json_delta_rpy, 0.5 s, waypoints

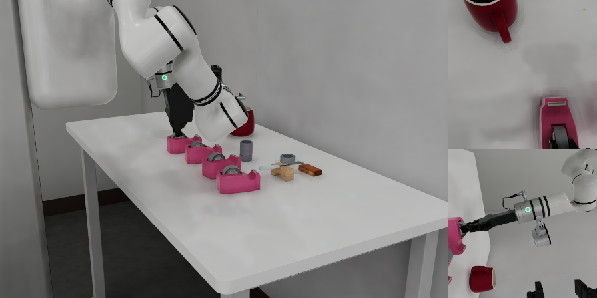R 329 -50 238, 36 93 4, 3 -5 100, 47. L 315 177 59, 18 -1 -98, -8 -100 -1, 18. Camera -184 -1149 440, 42 86 -29, 90 -44 0

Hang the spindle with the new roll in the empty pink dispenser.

{"right": {"position": {"x": 0.1, "y": -0.2, "z": -0.1}, "rotation": {"roll": 0.0, "pitch": -0.1, "yaw": 0.0}, "grip": 0.74}, "left": {"position": {"x": -4.6, "y": -5.5, "z": 26.8}, "rotation": {"roll": -0.3, "pitch": 0.0, "yaw": 0.1}, "grip": 0.45}}
